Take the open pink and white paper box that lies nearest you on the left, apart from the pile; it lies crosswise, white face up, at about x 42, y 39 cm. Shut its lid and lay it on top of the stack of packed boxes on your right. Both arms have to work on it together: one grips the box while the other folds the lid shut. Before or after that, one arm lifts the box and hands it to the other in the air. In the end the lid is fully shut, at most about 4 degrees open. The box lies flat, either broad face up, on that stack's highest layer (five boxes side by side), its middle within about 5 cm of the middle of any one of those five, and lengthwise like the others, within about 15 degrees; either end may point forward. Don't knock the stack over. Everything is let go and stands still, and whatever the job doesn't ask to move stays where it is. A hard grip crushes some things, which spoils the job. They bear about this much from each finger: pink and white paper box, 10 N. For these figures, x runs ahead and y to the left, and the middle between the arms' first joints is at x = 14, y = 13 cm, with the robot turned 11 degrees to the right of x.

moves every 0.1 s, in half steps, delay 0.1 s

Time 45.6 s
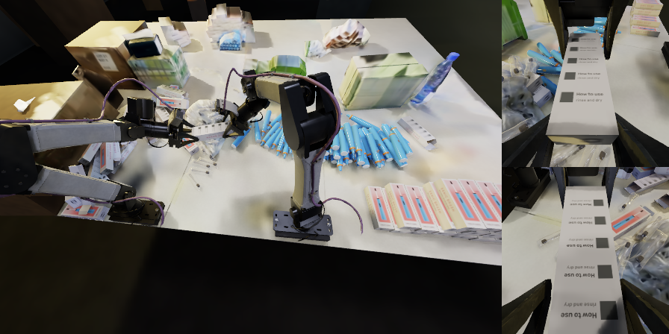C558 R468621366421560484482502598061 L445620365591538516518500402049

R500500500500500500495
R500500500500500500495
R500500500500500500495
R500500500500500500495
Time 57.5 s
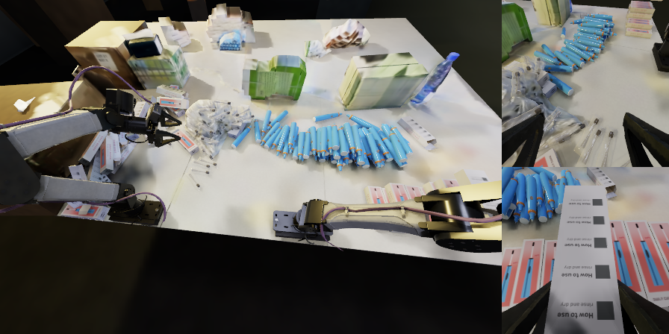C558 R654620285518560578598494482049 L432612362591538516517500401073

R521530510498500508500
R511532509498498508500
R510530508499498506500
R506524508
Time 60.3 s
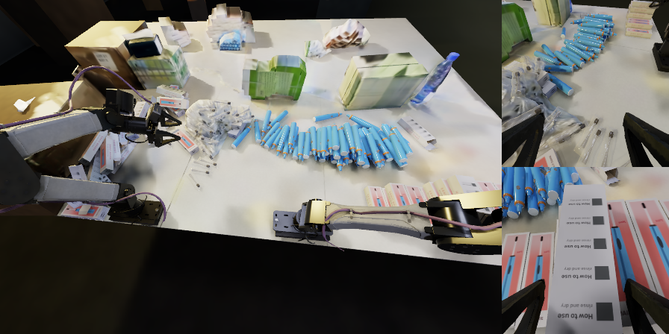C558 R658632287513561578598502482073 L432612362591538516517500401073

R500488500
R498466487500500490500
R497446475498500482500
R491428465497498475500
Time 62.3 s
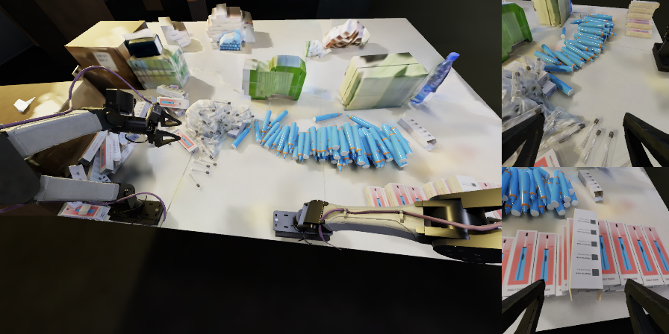C558 R652612276528558576596479482073 L432612362591538516517500401073

R502508499
R502508499
R502508499
R502506499
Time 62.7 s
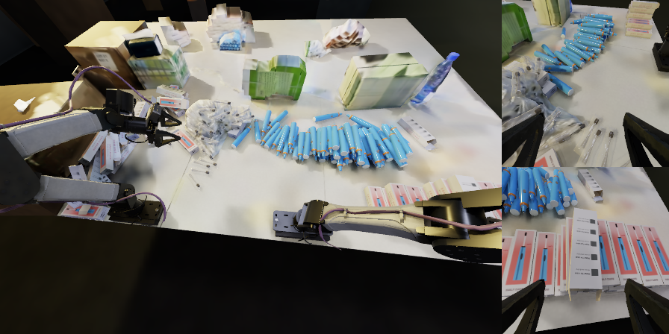C558 R652613276528558576596478482073 L432612362591538516517500401073

R500506500
R499504498
R499504498
R499504498
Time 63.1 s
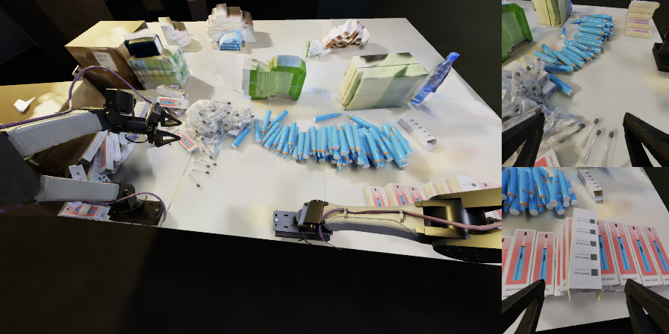C558 R653613276528558576596478482073 L432612362591538516517500401073

R499504498
R500504500
R499504498
R499504498
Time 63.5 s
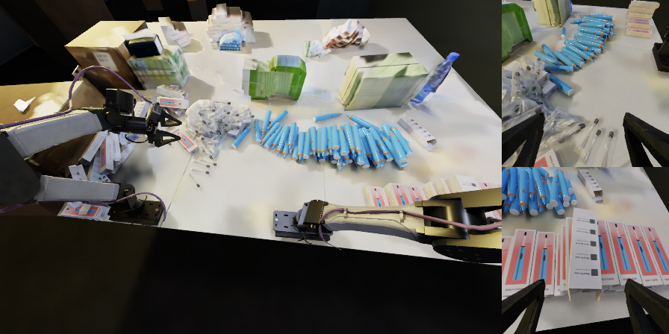C558 R653613276528558576596478482073 L432612362591538516517500401073

R500504500
R499504498
hold
R500504500
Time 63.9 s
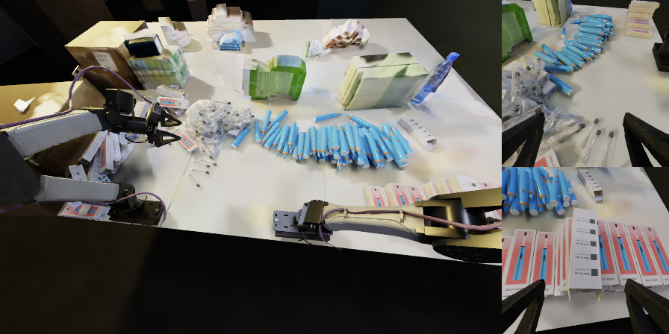C558 R653613276528558576596478482073 L432612362591538516517500401073

done
